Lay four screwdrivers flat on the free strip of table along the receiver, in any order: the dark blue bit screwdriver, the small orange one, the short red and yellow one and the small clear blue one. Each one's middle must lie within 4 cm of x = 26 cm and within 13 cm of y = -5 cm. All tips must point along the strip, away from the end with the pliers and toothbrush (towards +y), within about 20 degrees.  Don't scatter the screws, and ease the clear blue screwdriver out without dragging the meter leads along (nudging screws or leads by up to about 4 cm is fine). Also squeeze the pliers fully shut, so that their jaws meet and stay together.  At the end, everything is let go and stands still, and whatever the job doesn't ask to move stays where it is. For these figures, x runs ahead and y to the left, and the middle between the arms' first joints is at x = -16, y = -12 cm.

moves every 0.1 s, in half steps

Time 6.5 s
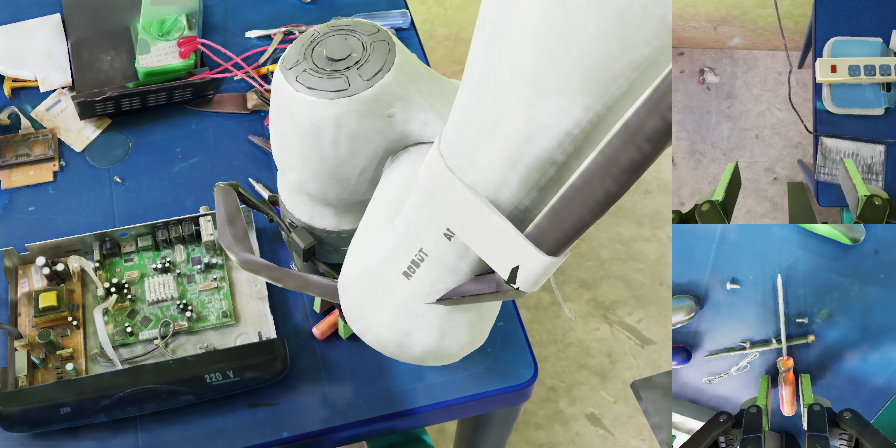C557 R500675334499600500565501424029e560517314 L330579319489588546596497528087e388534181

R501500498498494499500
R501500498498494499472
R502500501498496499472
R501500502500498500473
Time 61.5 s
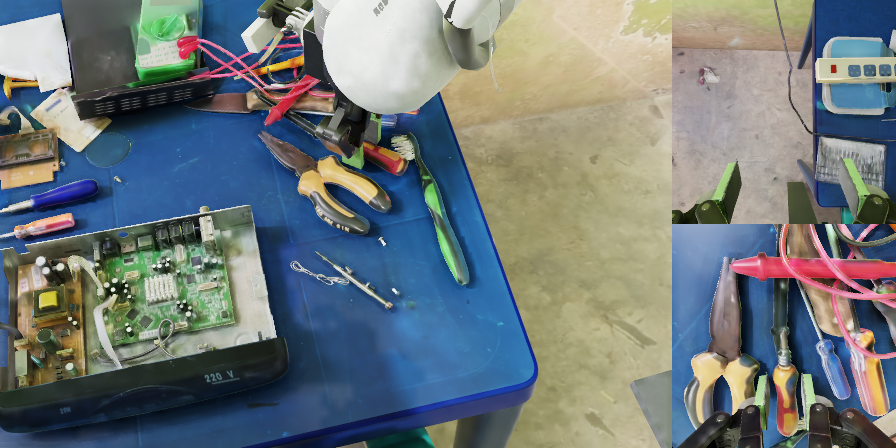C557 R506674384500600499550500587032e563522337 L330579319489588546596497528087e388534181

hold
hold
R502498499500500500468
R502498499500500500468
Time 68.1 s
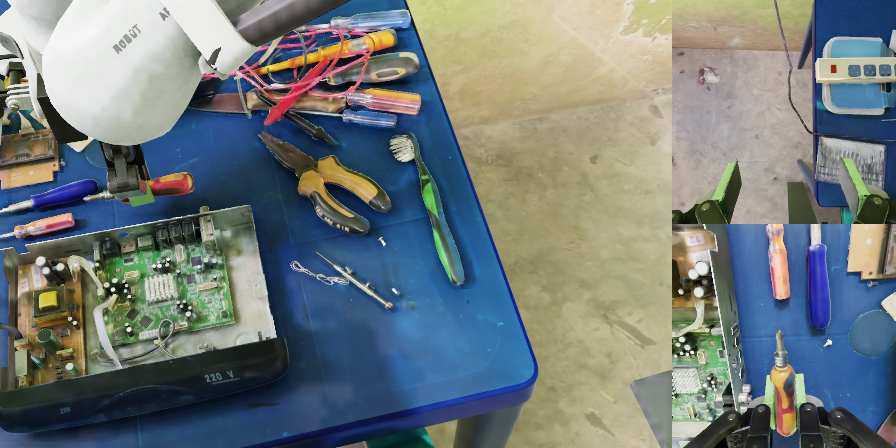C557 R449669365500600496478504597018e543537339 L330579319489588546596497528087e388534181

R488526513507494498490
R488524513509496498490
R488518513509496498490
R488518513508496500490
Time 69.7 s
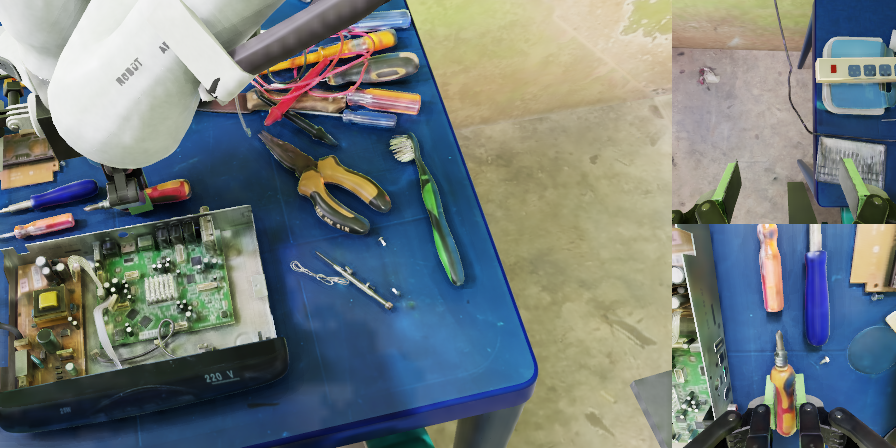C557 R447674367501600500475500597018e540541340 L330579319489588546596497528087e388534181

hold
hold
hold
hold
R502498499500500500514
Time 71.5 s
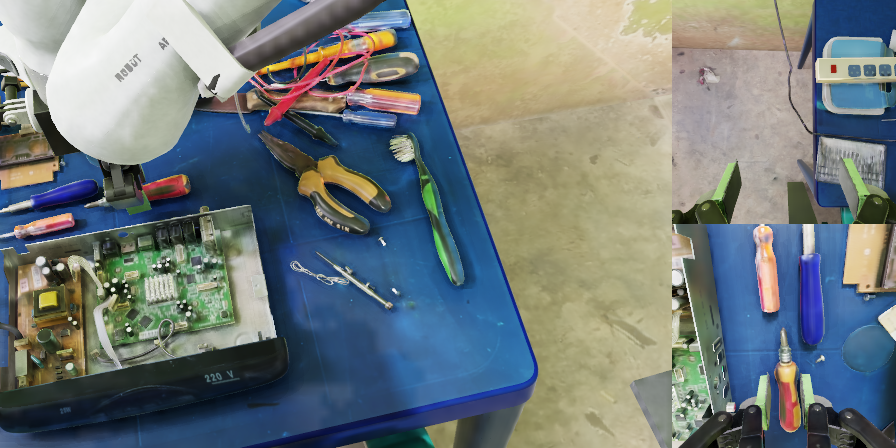C557 R446672368500600501475499597030e541540340 L330579319489588546596497528087e388534181

R544414514498508499500
R575430523497512497500
R598454527495516496500
R609476526493520496500
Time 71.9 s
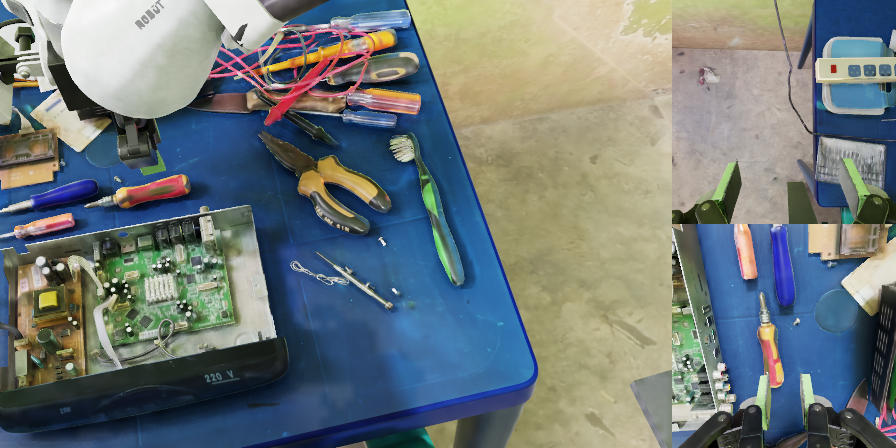C557 R454663374501600503480497598030e547533338 L330579319489588546596497528087e388534181

R588490512492516498500
R580494512492516500493
R579494514493518502493
R585494521493520504493
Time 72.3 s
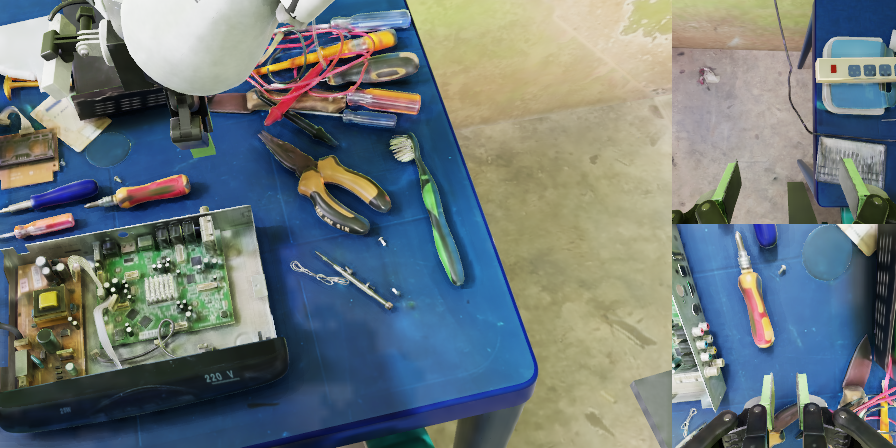C557 R464663377502600502486498599023e552529339 L330579319489588546596497528087e388534181

R572492518495516505500
R575490521495516503500
R579488522495516503500
R586488526495518503500
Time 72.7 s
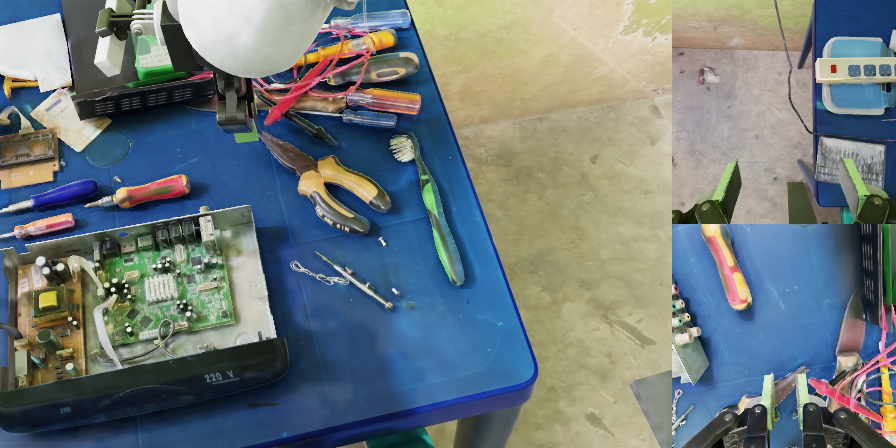C557 R477664383503600502495498600022e557526339 L330579319489588546596497528087e388534181

R569488519495514503500
R573488522495514505500
R575488523495514505500
R582488527496514505500
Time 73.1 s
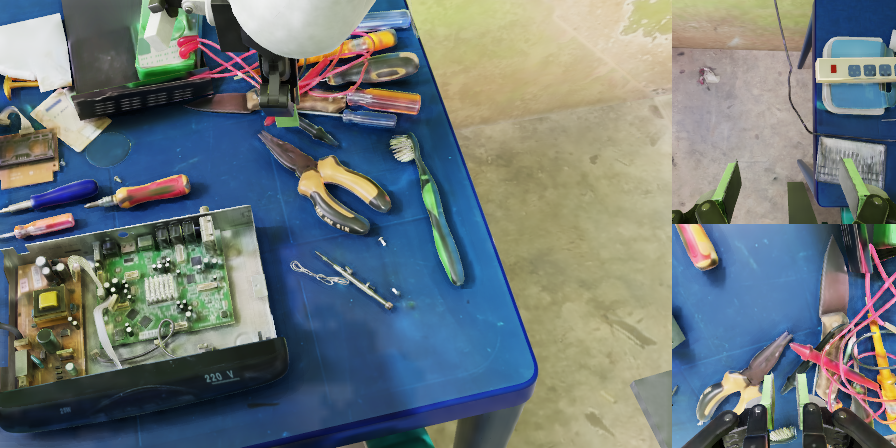C557 R488664388503600501504499600022e562523339 L330579319489588546596497528087e388534181

R569488521497512503500
R563494519497510503500
R552498514495508505500
R546500513495508505500
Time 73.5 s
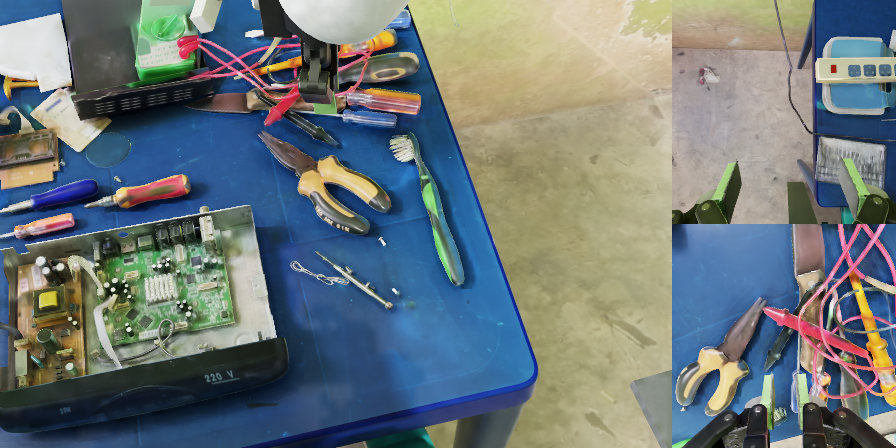C557 R497664392503600501510498599022e565521339 L330579319489588546596497528087e388534181

R540502511496506505500
R535500510496504505500
R528496506496502505500
R520498501
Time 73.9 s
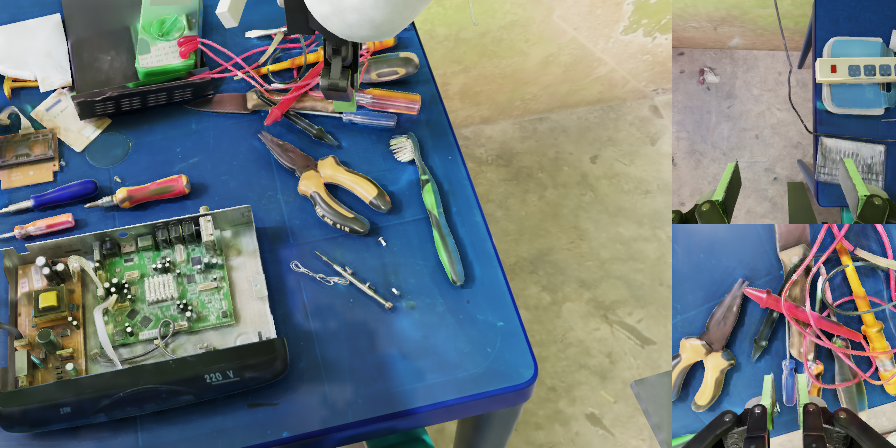C557 R502666395503600501514499599022e566521340 L330579319489588546596497528087e388534181

R515500500
R511504499
R511506499497500503500
R508508500
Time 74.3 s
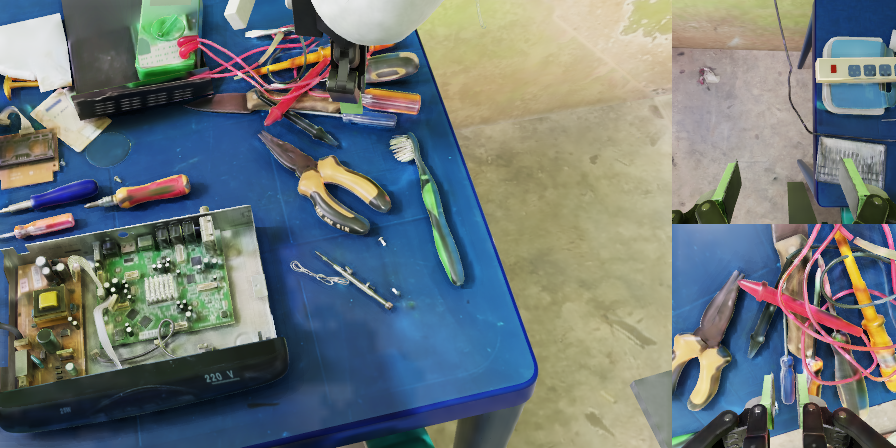C557 R503667395503600501514499599022e566521340 L330579319489588546596497528087e388534181

R504508499
R502506501
R500504500
R498504499
R498504499
R498504499
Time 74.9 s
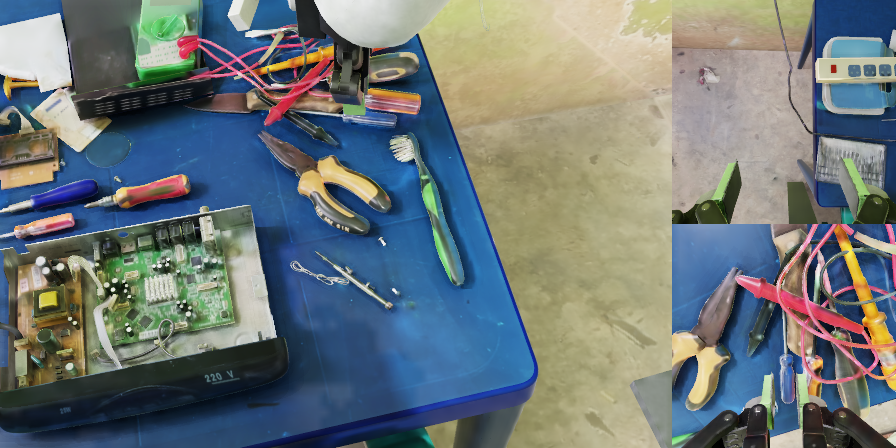C557 R504667395502600501514499599022e566521340 L330579319489588546596497528087e388534181

R498504499
hold
hold
hold
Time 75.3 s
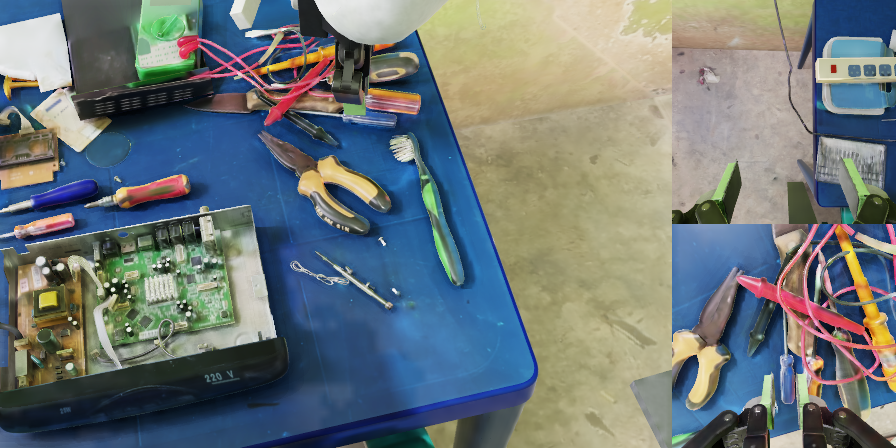C557 R504667395501600500514500599022e566521340 L330579319489588546596497528087e388534181

hold
hold
hold
hold
hold
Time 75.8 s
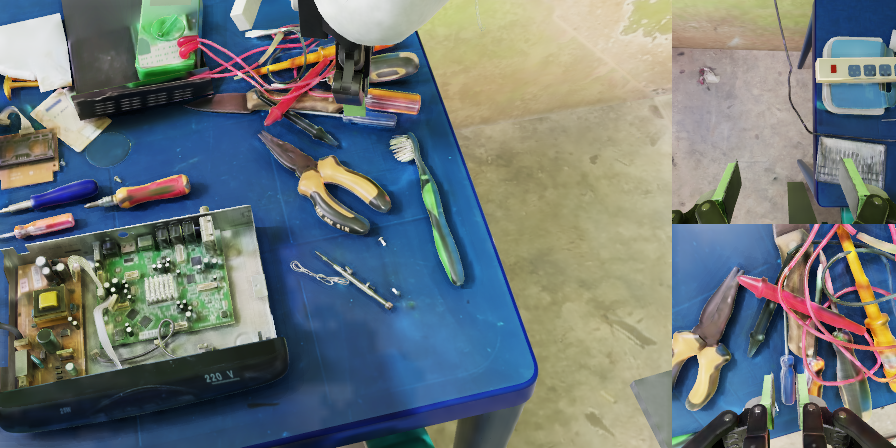C557 R504668395501600500514500599022e566522340 L330579319489588546596497528087e388534181

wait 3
R492504500
R488510497
R487516496
R487520496
R489520501
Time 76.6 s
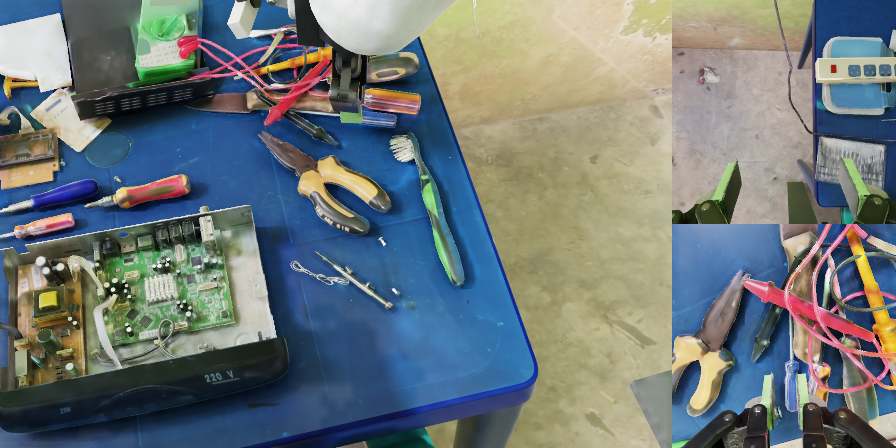C557 R503670393501600499513500599022e565522341 L330579319489588546596497528087e388534181

R491518504
R494516507
R494514507
R496512507
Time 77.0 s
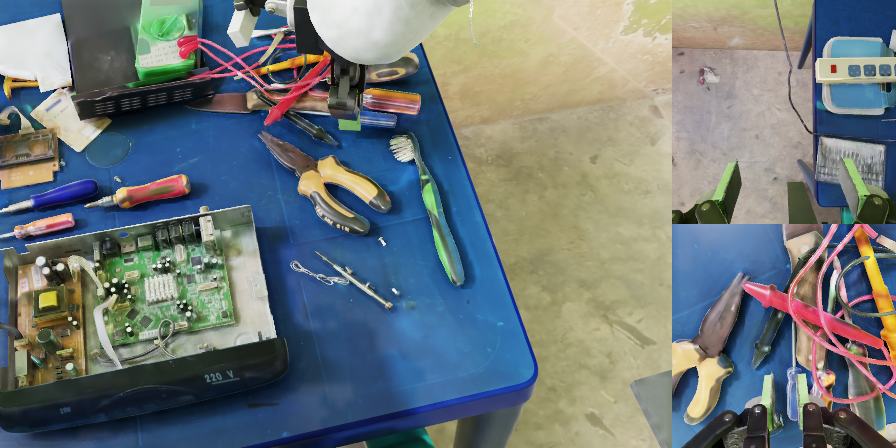C557 R503672393500600499513501599022e564524342 L330579319489588546596497528087e388534181

R496510507
R496508507
R496506507
R496506507
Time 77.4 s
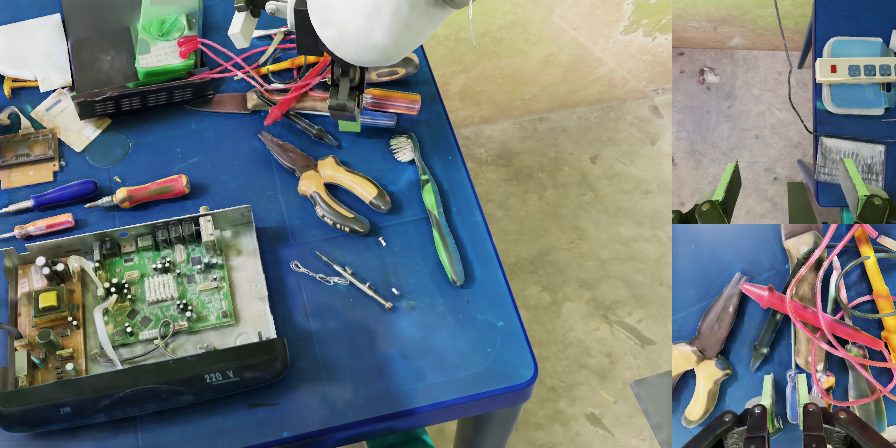C557 R503673393500600499513501599022e564524343 L330579319489588546596497528087e388534181

R496506505
R496504505
R496504505
R497504503
hold
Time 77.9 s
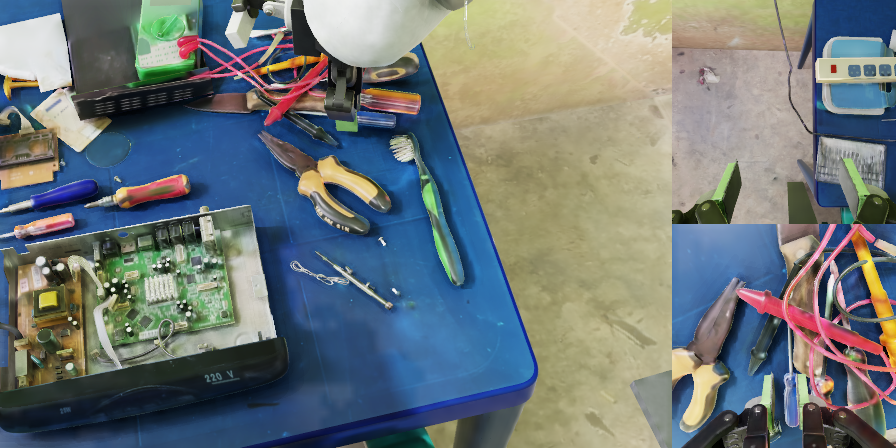C557 R502674394500600499514501599022e563525343 L330579319489588546596497528087e388534181

hold
hold
R503496503
R501496502
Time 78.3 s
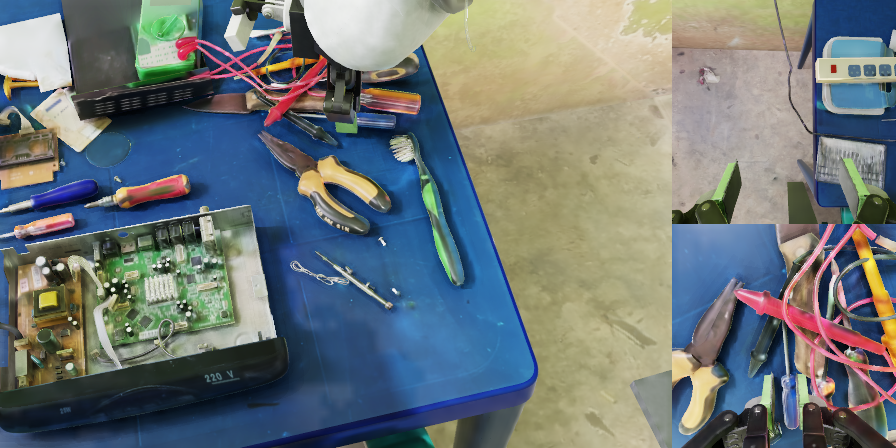C557 R502674394501600500514500599022e563525343 L330579319489588546596497528087e388534181

R501496502
R502496501
R502496501
R502496499
R502496499
R502496499
R502496499
R502496499
R502496499
R502496499
R502496499
R502496499
R502496499
R502496499
R501496496500502500500
R500498492500504500500
R500500492500506500500
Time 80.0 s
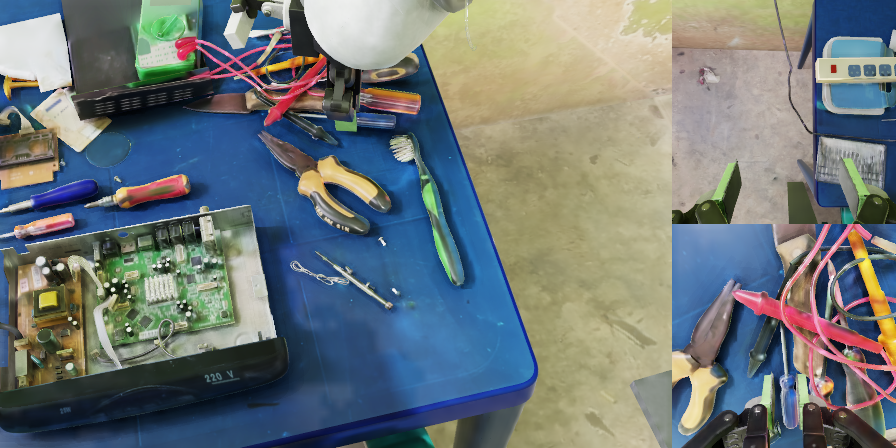C557 R502674394501600500515500599022e563525343 L330579319489588546596497528087e388534181

R501504488498506499500
R501506488
R501510488
R501512488
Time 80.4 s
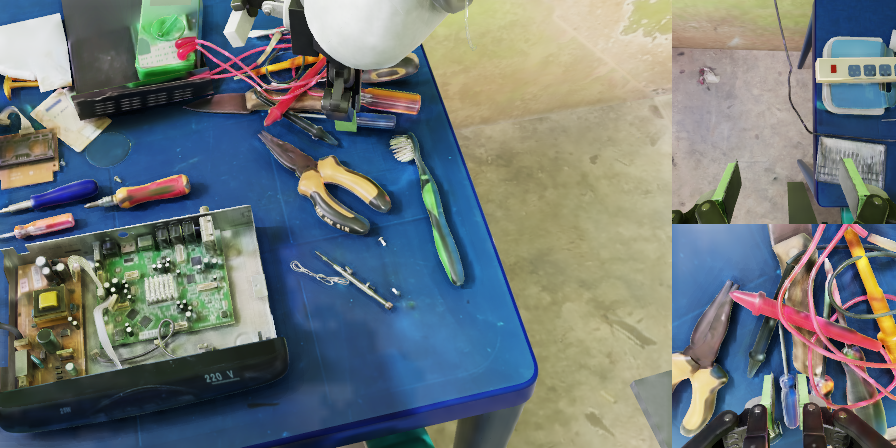C557 R502674394501600500517500599022e563525343 L330579319489588546596497528087e388534181

R501512488
R501512490
R499512489
R499512489
R498512491
R498510493
R497508497
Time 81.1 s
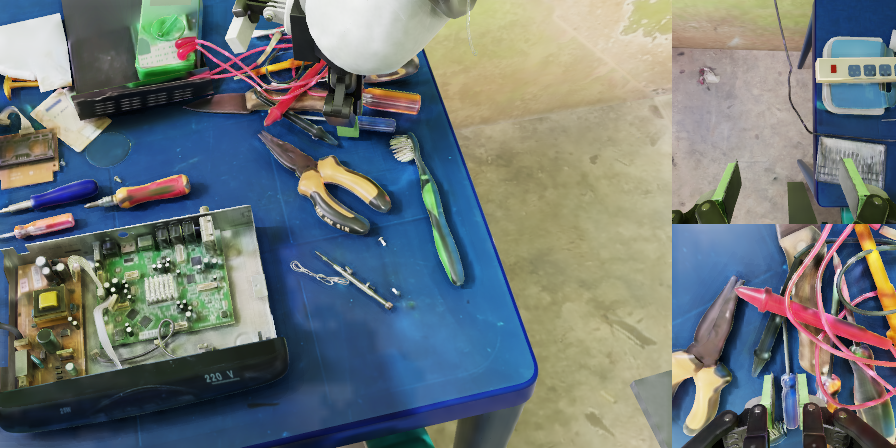C557 R502675393502600499517500599022e563525343 L330579319489588546596497528087e388534181

R496506501
R495506503
R495504503
R495504505
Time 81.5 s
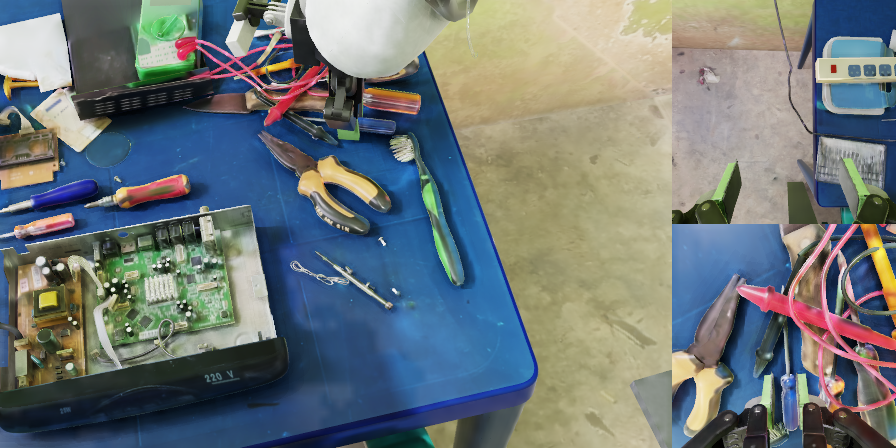C557 R502675392502600499517501599022e562525343 L330579319489588546596497528087e388534181

R495502505
R495500505
R497500503
R497500503
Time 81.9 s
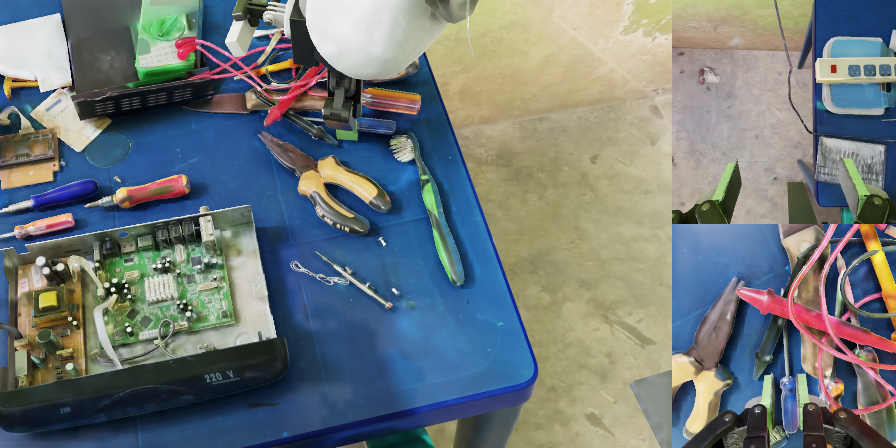C557 R502675393501600499517501599022e562525344 L330579319489588546596497528087e388534181

hold
hold
hold
hold
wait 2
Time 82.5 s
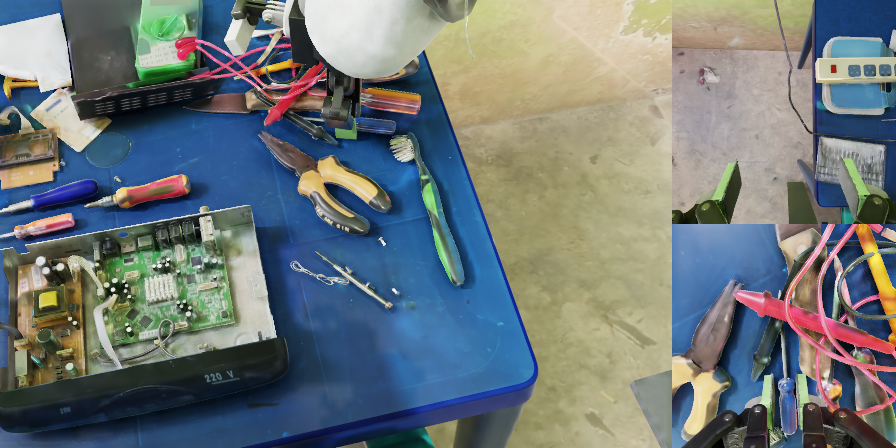C557 R502676393501600499517501599022e562525344 L330579319489588546596497528087e388534181

R501498498500500500478
R500498500500500500478
R500498500500500500478
R500498500500500500487
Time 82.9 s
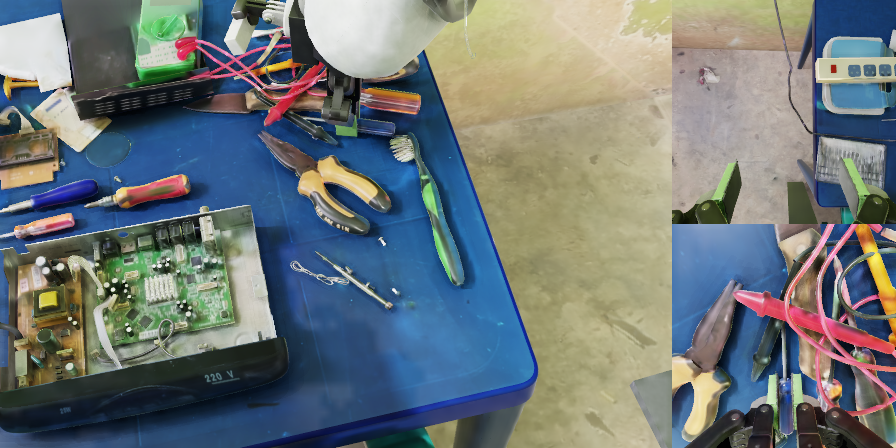C557 R502676393501600499518501598014e562525344 L330579319489588546596497528087e388534181

R500498500500500500486
R501498498500500500486
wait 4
R506494500499500496490
R509490498499500489490
R513482497496500478490
R516472496494500467490
R523472498498500470490
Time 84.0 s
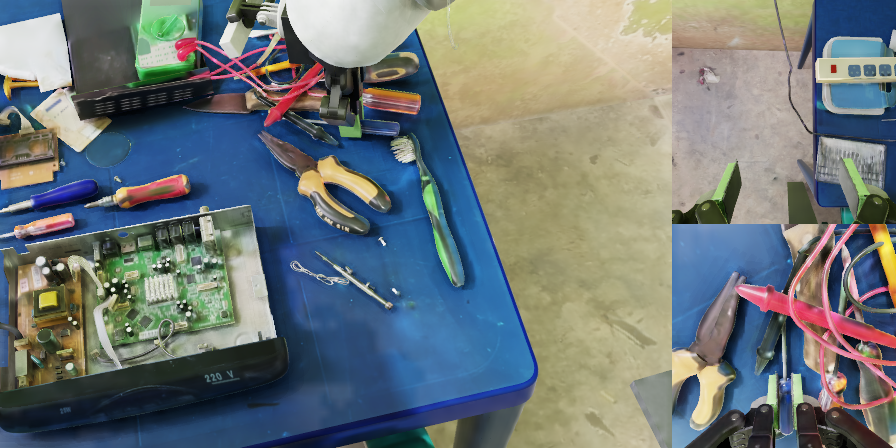C557 R503674391510599496518503598014e561526343 L330579319489588546596497528087e388534181

R531474502500498477490
R545482504502498484490
R560486502503498488490
R566486500503498490490
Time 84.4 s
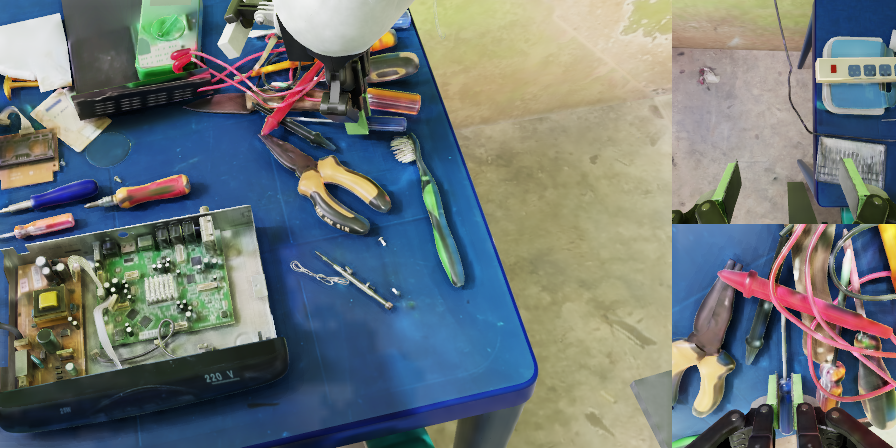C557 R506673392515599494519503598014e560525342 L330579319489588546596497528087e388534181

R570484494504496493490
R571474491505496497490
R569466490506496502490
R558466493505494504490
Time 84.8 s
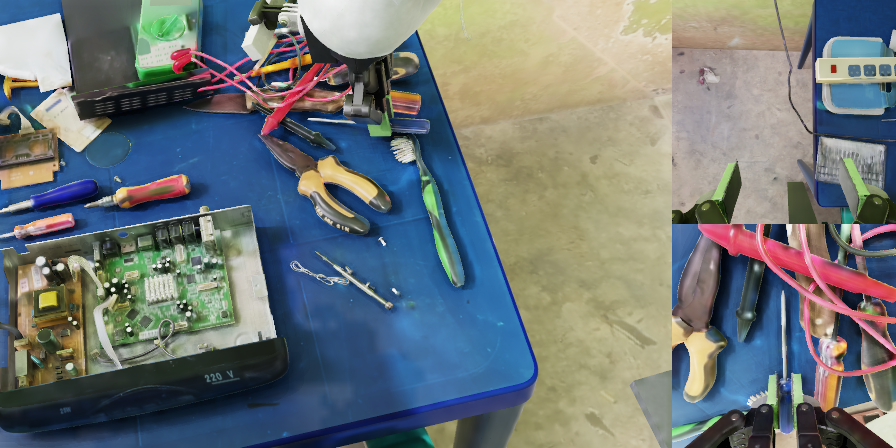C557 R512673391516598494521502598014e563523340 L330579319489588546596497528087e388534181

R545452496508494515490
R534440497510492525490
R527442493507494527490
R527446487504494522490
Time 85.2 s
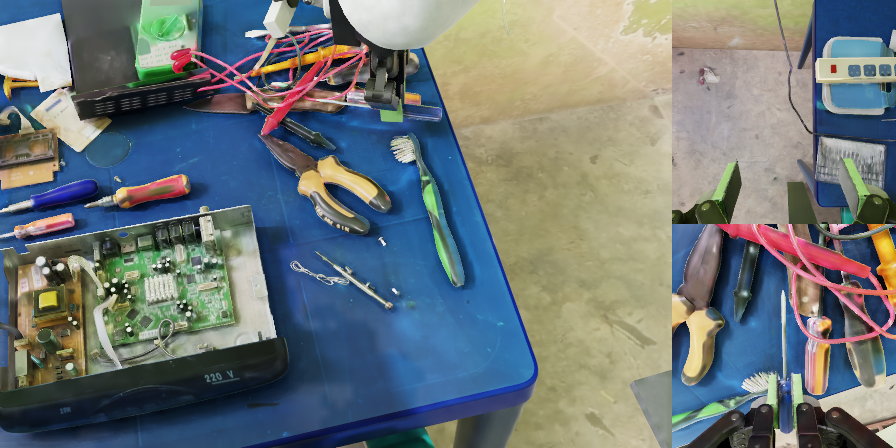C557 R514667392506600498520501598014e568519337 L330579319489588546596497528087e388534181

R523458486504494516490
R517470484504494509490
R512480485502494507490
R512486487501496504490
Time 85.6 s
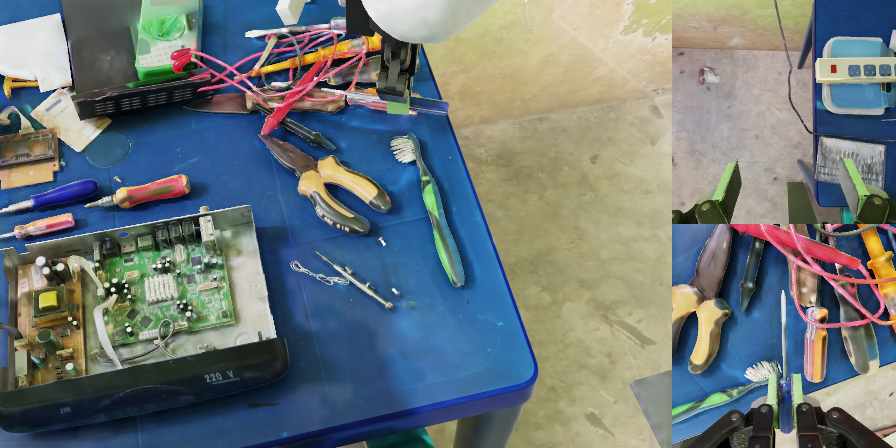C557 R515664391502600499519500598014e572516334 L330579319489588546596497528087e388534181

R511488489
R513486491
R512486493
R510488494
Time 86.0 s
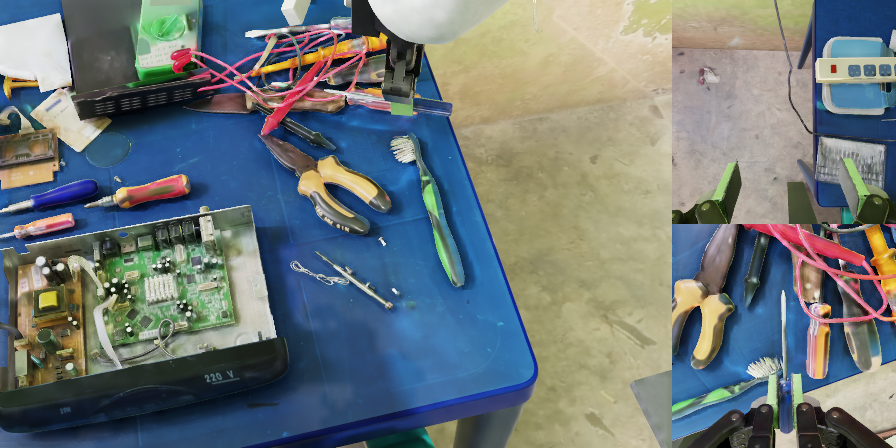C557 R517664391501600499518501598014e573516333 L330579319489588546596497528087e388534181

R505492495
R501496496
hold
R496504501
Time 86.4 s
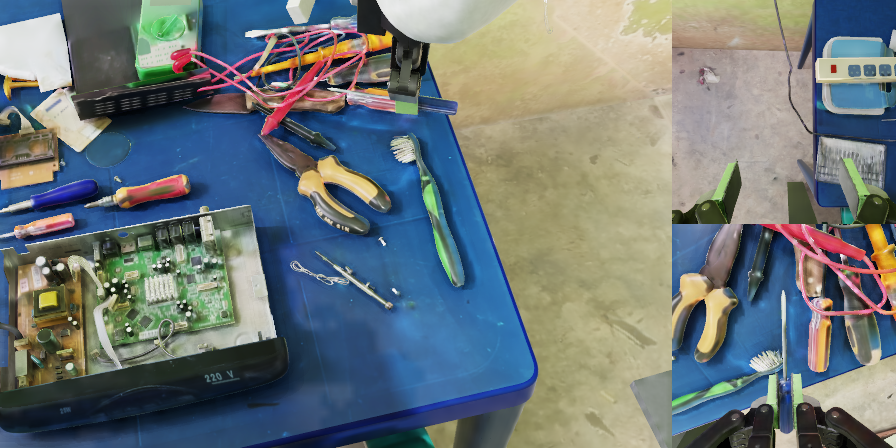C557 R517662390500600500518500598014e574515332 L330579319489588546596497528087e388534181

R495504503
R497504503
R497504503
R497504503
R497504503
R497504503
R497504503
R497504503
R497504503
R497504503
R497504503
R497504503
R498504501
R498504501
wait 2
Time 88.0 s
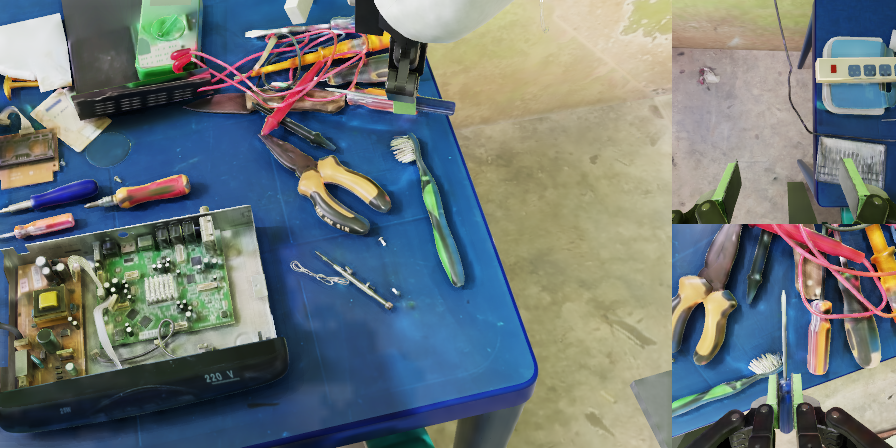C557 R517663390500600499518500598014e574515332 L330579319489588546596497528087e388534181

hold
hold
hold
R477498494500494500490
R456498488500488500490
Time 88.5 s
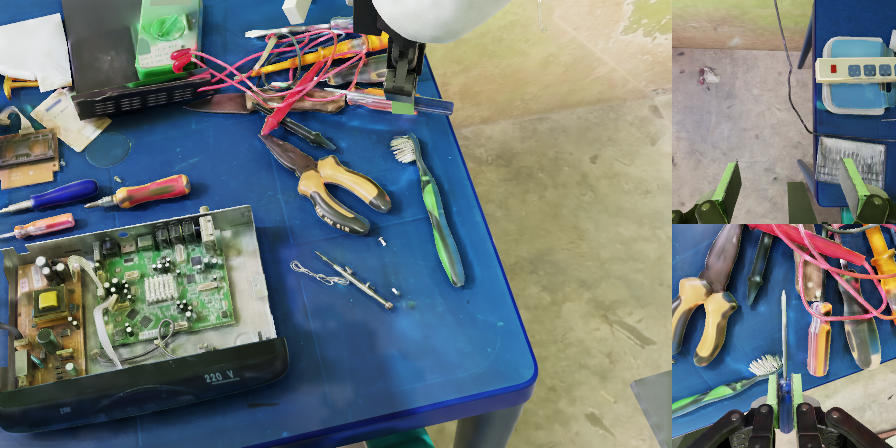C557 R516663390500600500517500599014e573516332 L330579319489588546596497528087e388534181

R428500482500480500490
R411502476499476498490
R404504473499472498490
R429504480499478496490
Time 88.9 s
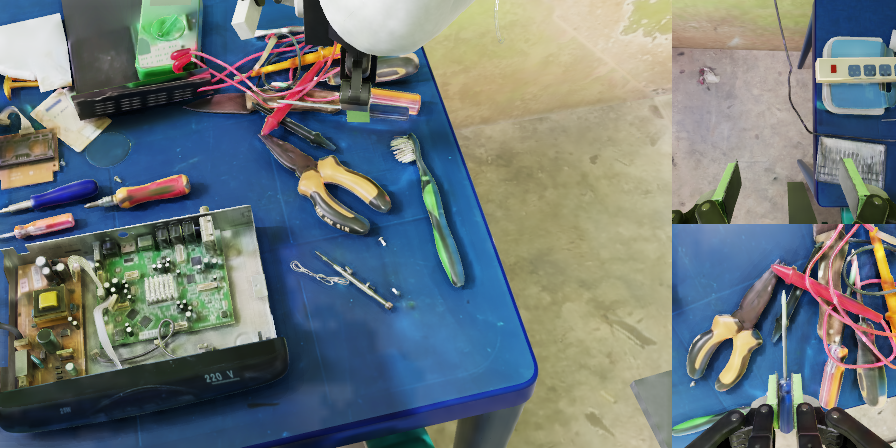C557 R503662386498600500507500600014e569517333 L330579319489588546596497528087e388534181

R431504485499476496490
R431504487500474494490
R421502486500472494490
R435500488502476494490
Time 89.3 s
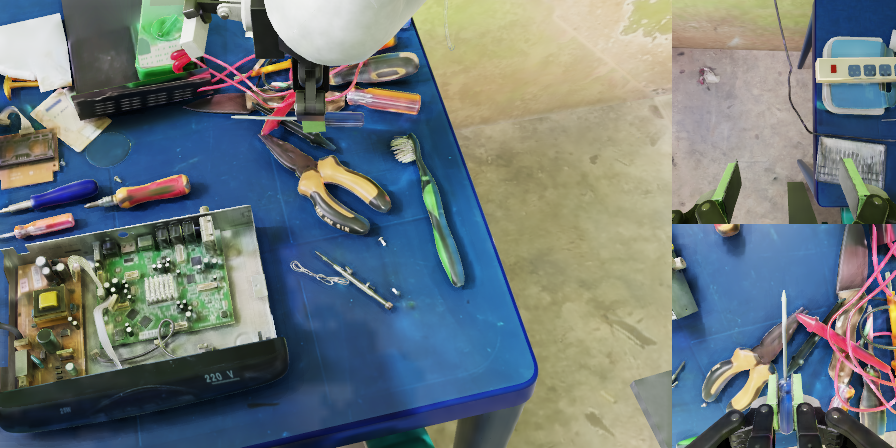C557 R491663383498600499497501600014e565520335 L330579319489588546596497528087e388534181

R431502487502476494490
R429502487502474494490
R419502486502472494490
R434502490502476494490
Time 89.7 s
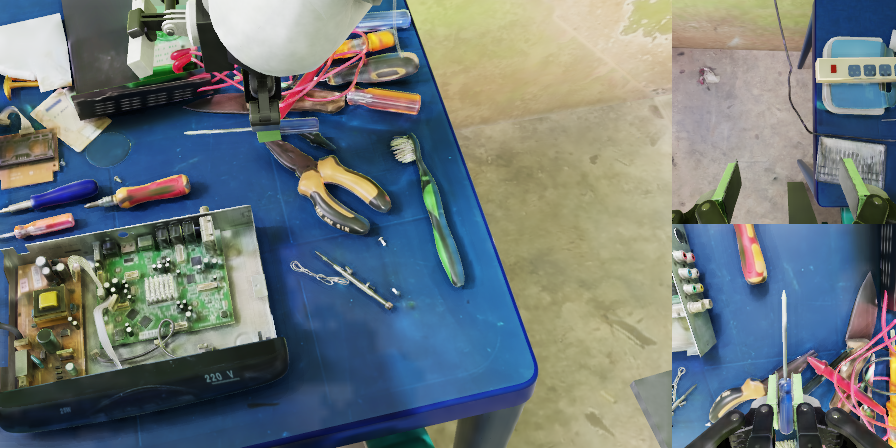C557 R479663380498600499486501599014e560523336 L330579319489588546596497528087e388534181

R430508491502476494490
R432514492502476494490
R430516491504474495490
R443514495504480495490
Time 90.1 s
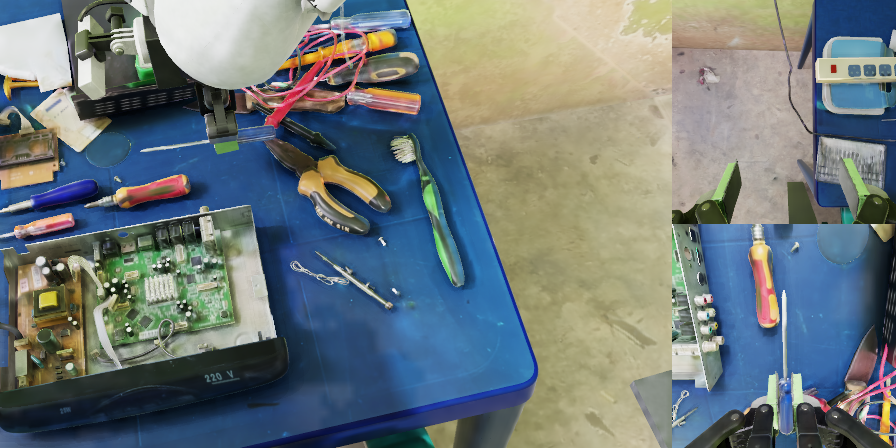C557 R469664378499600499476501597014e554527338 L330579319489588546596497528087e388534181

R461526498502484494490
R479532502502488494490
R490534508504490495490
R493530509504492495490
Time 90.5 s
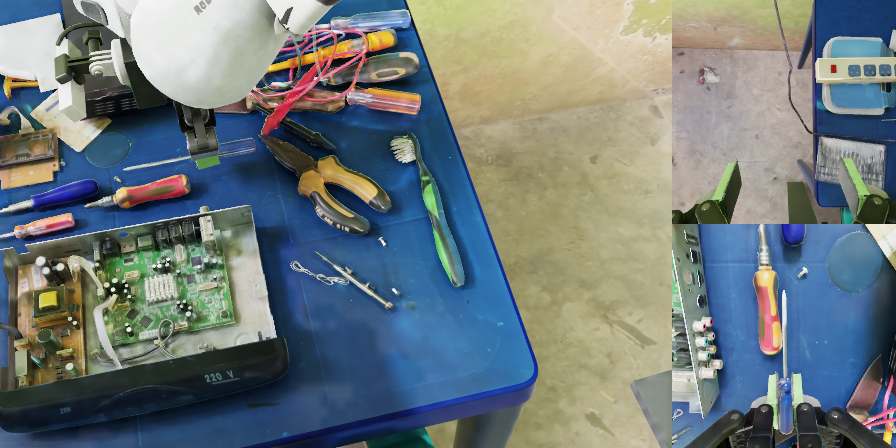C557 R465669377500600498472502596014e550531340 L330579319489588546596497528087e388534181

R496524507503494497490
R496520507505494497490
R497518510505496497490
R497512510504496499490
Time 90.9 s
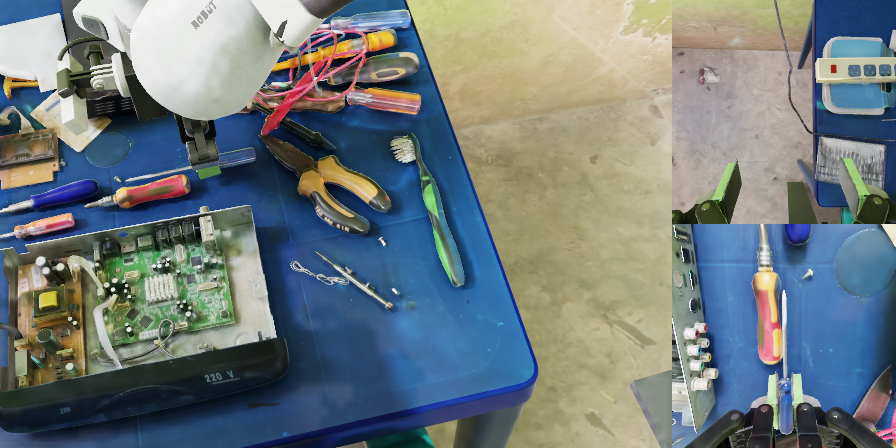C557 R464672376501600497471503596014e548533342 L330579319489588546596497528087e388534181

R497512510506496500490
R499512512506496500490
R501510513506496500490
R501510513506496500490
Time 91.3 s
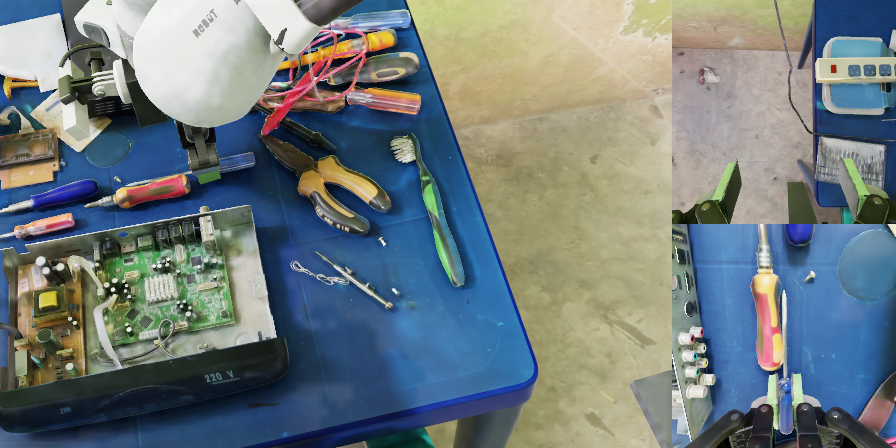C557 R464674376500600497471503596014e548535342 L330579319489588546596497528087e388534181

R501506513506498500490
R501502513507498498490
R501500513507498498490
R501498511507498498490
